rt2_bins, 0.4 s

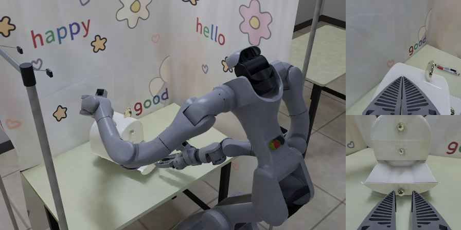R 356 133 60, 79 28 -54, 34 -94 0, 42. L 620 242 251, 52 -55 -66, -73 -69 0, 0. Camera -794 1015 1332, 63 -53 -56, -64 -77 0

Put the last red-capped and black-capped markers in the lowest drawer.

0 131 92 141 123 137 125 164 128 128 128 128 128 128 255
